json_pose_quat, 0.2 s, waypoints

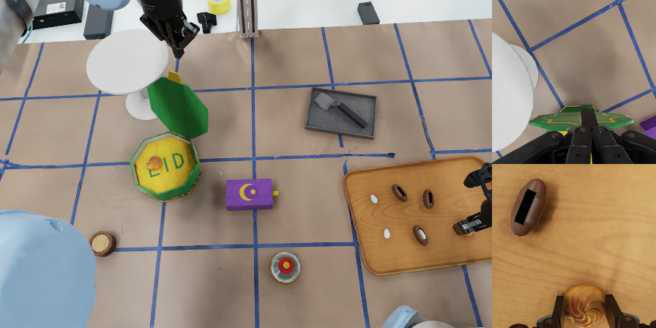R 344 -510 17, 0 -1 -100, 31 -95 1, 40. L 686 148 277, 0 0 -100, -45 -89 0, 0. Camera 180 -19 796, 41 4 -91, -2 -100 -5
{"right": {"position": [0.344, -0.510, 0.017], "rotation": [0.003, 0.988, 0.155, 0.000], "gripper": 0.040}, "left": {"position": [0.686, 0.148, 0.277], "rotation": [0.001, -0.973, 0.233, 0.001], "gripper": 0.000}}

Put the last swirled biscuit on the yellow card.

{"right": {"position": [0.345, -0.507, 0.041], "gripper": 0.016}}
